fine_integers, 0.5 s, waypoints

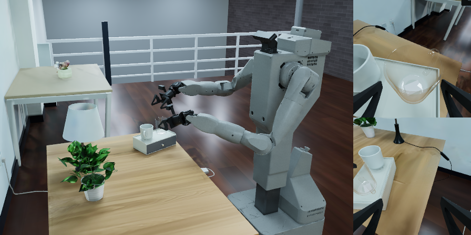R 642 -424 192, 84 34 -42, 38 -93 0, 90. L 668 -213 139, 49 -76 -42, -84 -54 -1, 89. Camera 1330 1677 912, -34 -87 -34, -93 37 0
64151,-42427,19187,-24420,-4811,-15561,8963,66765,-21315,13860,20045,-10989,12882,8939

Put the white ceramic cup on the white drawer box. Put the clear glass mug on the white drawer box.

64297,-42603,19284,-24312,-4857,-15598,8982,63731,-16190,17639,19941,-10928,12806,8973
